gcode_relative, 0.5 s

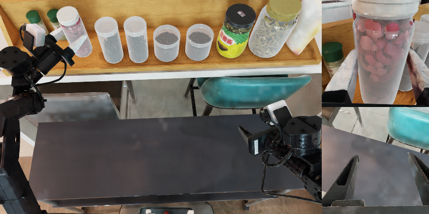R 278 -215 135, 75 32 -58, 39 -92 -1, 68. L 522 266 206, 77 -62 11, -63 -78 1, 57. Camera 6 15 776, 45 1 -89, 2 -100 -1

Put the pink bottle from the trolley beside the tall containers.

T1 G91 G1 X0.0 Y0.0 Z0.0 A0.0 B0.0 C0.0 S69.2
T2 G91 G1 X0.4 Y-8.0 Z-15.9 A0.5 B0.4 C0.1 S16.3
